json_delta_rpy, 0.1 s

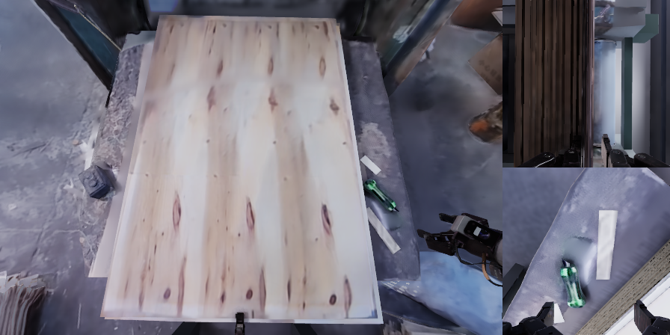R 539 -550 187, 41 24 -88, -50 87 0, 87. L 277 9 97, 100 0 0, 0 0 100, 24. Camera 466 -11 866, 34 -1 -94, 1 -100 1

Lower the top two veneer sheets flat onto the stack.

{"right": {"grip": 1.00}, "left": {"position": {"x": -3.3, "y": 0.0, "z": 0.2}, "grip": 0.27}}
